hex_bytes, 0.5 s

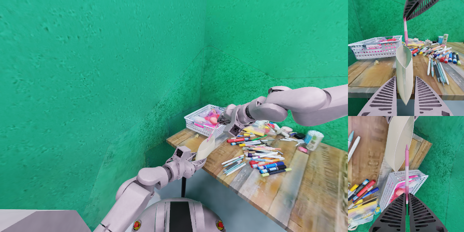R 237 383 609, -14 64 76, -81 -52 28, 6. L 132 539 512, 67 35 66, 70 0 -71, 45. Base. Camera 589, 0 50 87, 100 0 0

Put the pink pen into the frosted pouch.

B1B86A8295604A5508FFF800800800800800800A6A800800800
